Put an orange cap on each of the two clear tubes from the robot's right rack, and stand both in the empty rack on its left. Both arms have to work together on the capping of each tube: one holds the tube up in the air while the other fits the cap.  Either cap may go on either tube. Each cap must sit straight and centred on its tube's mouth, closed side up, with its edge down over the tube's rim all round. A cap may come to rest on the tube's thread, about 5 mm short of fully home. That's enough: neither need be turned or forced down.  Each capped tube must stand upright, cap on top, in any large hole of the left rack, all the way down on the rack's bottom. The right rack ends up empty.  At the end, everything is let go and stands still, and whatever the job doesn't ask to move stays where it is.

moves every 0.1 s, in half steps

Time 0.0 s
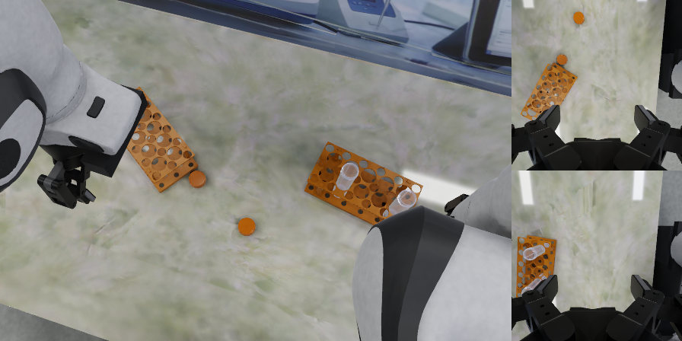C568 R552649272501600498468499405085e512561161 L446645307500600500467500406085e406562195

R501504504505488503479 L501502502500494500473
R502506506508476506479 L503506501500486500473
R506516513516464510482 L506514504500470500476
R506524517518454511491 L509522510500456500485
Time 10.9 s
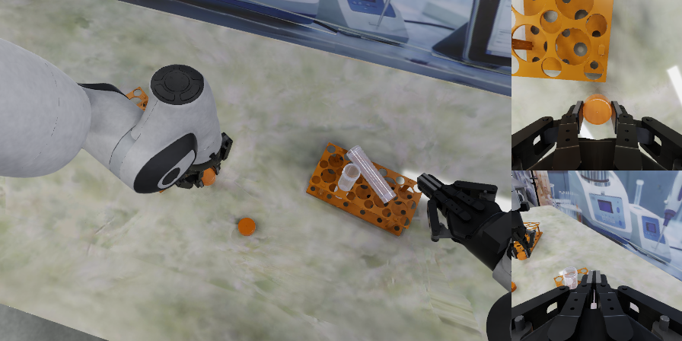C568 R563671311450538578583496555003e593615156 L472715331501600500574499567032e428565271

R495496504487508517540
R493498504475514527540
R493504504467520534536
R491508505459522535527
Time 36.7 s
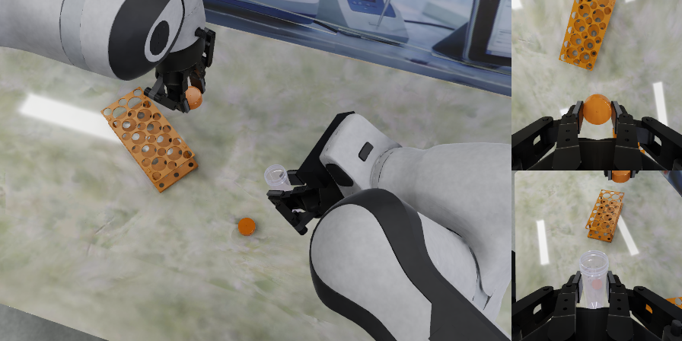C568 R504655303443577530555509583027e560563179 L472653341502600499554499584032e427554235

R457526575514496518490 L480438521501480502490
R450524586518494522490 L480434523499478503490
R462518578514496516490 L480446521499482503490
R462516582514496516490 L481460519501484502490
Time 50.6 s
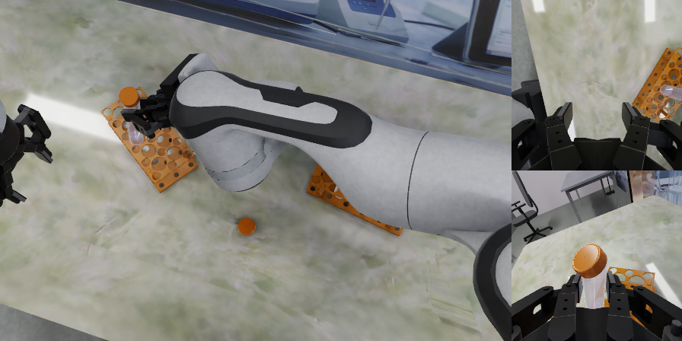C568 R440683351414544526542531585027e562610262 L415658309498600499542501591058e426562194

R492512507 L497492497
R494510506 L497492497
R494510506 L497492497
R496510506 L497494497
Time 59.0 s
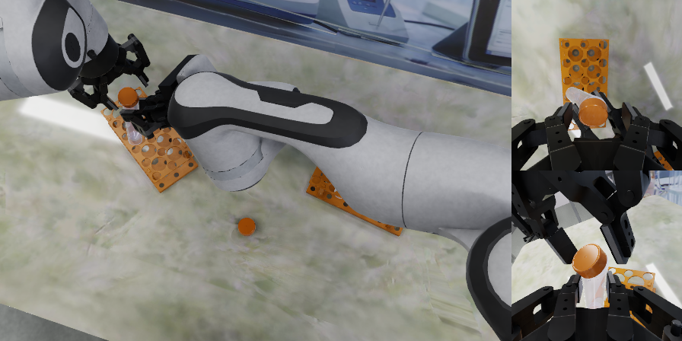C568 R439685352414544526542531585027e561612263 L441676356516599506577484562056e421556250

L494496489494498506460
L494496489494498506460
L496496489493498504460
R497498497 L497496491495498504464
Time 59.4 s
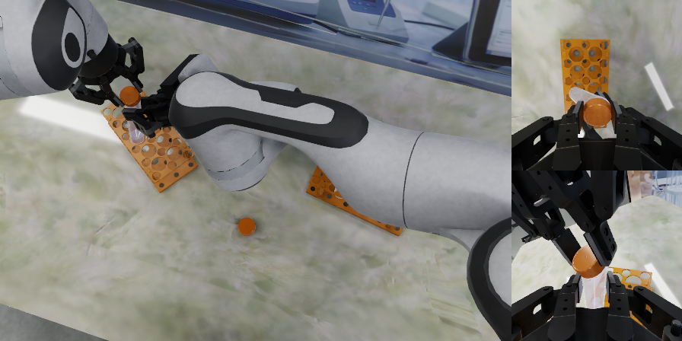C568 R440685353414544527543531585027e562612263 L440676356515599506577485562031e421556250

R494498496 L497496491495498504469
R494498496 L497496491495498504469
R494498496 L497496491495498504469
R494498496 L497496491495498504490
R494498496 L497496491495498504490
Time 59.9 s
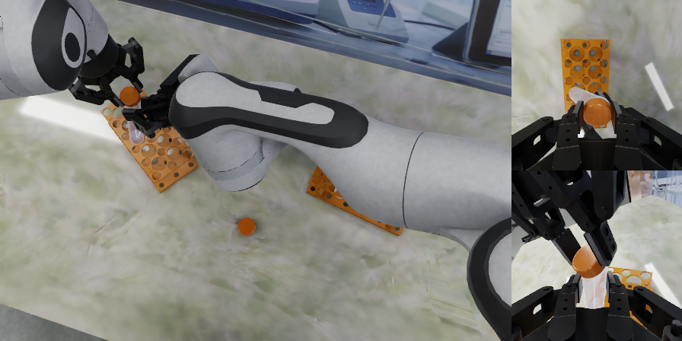C568 R440685352414544527543531585027e562612263 L440676355515599505577485562031e421556250

R494498496 L497496491495498504490
R495498497 L497496492
R496498499 L500496494
R496498501 L501496496
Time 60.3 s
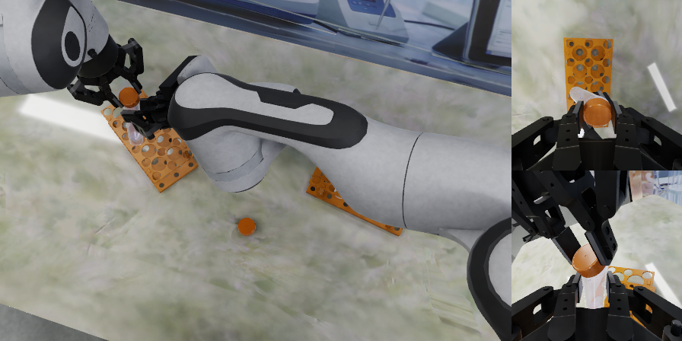C568 R439685352414544527542531585027e562612263 L440676355514599504577487563031e421556250

R496498501 L501498496
R498498501 L501498496
R499498503 L501496496
R499498503 L501494496
R499498503 L501482497
R499498503e504510501 L503468497
R499498503e504510501 L503450497
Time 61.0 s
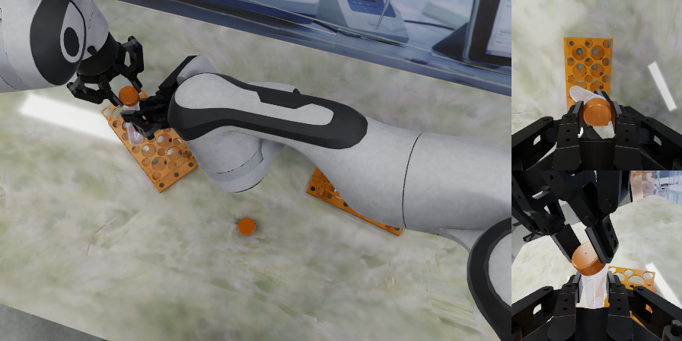C568 R439685352414544526542530586027e562612263 L440675355514599503577487563031e421555249

L503436497
L503434495498492501490
R503502503 L501440491494486500490
R506500504500502500490 L499456485489472497490
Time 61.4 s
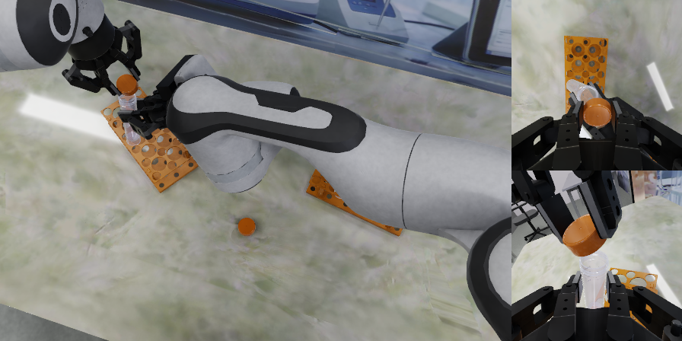C568 R438684351414544526541530586027e562612263 L442667355515599502574488567031e421555246

R508500504 L496470482484462495490
R509490503511500496490 L494482483481454494490
R511482501521496493490 L494486483478450490490
R514476498528494491490 L498486486480452490490
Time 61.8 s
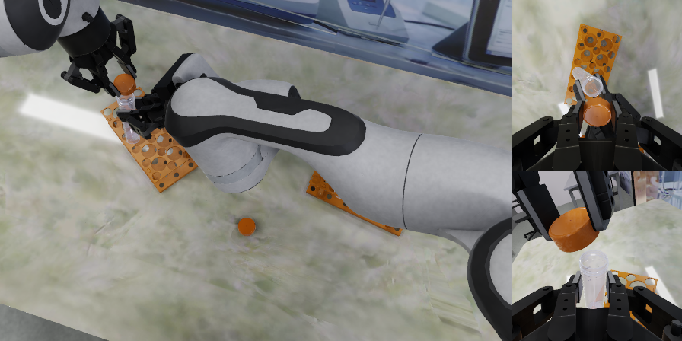C568 R438683351414543526539526588027e562612263 L441664353516599496557494582031e420555246

R518476496530494490490 L499488490482458489490
R520480496530494490490 L499490492484462490490
R518488496523498492490 L501494496489474491490
R518488496522498491490 L501496497491480492490
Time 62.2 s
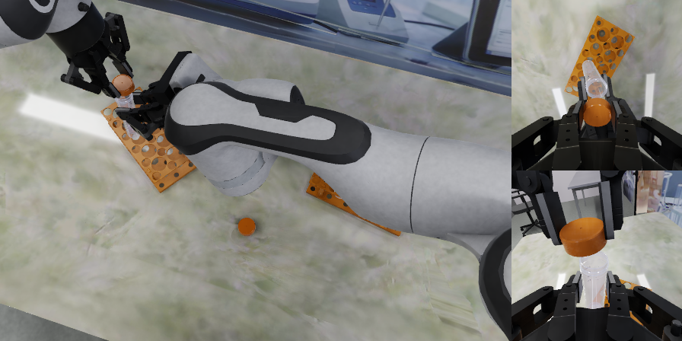C568 R438680351414543527536514592027e564612262 L441662352520598493542498591031e420555246

R516488497524498490490 L501498497493482492490
R516486497524496490490 L501498497493482492490
R516488497520498491490 L499498498494488494490
R518492498516500492490 L500498500496492495490
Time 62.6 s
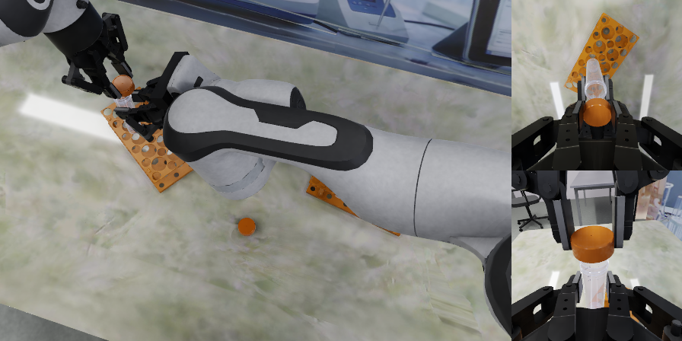C568 R438677350414542529534505594027e565612261 L441662351522597492536500593031e420555246

R516498499513500494490 L501498502496494495490
R516500499509502495490 L501500502498496494490
R515502499507502496490 L501500502498498494490
R515502501505502496490
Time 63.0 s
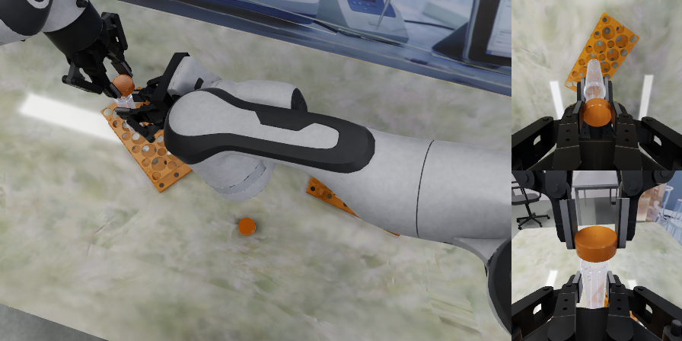C568 R439677350414542529534503594027e565612261 L441662351522597492535500594031e420555246

R513502502505502496490
R513502502505502496490
R513502502505502496490
R513502502505502496490
R513502502505502496490
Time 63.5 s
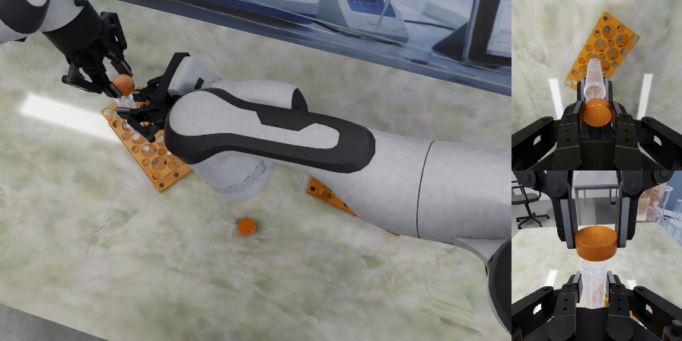C568 R439677350414542530534502594027e565612261 L441662352524597491534500594031e420555246

R513502500505502496490
R508500499
R506500498
hold
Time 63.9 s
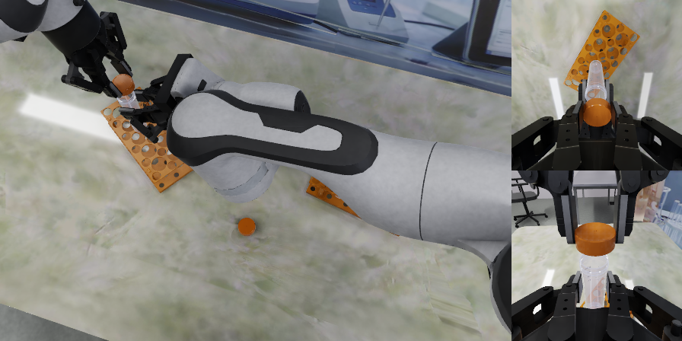C568 R440677350415542531534501594027e566612260 L441662352524597491534500594031e420555247

hold
hold
L496506499
L494514500
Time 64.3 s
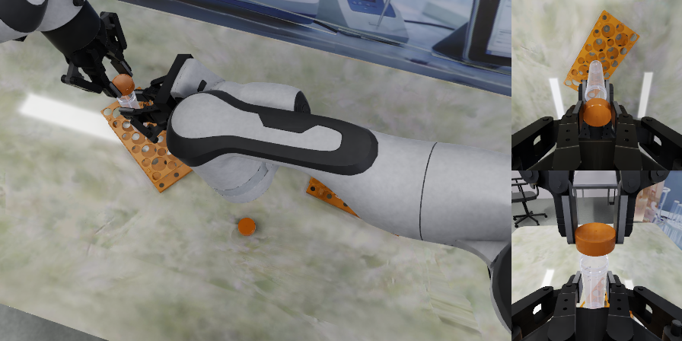C568 R440677350415542531534500594027e566611260 L441662352524597491535500594031e420555247

L492518501
L494520500
L496522501
L496520501
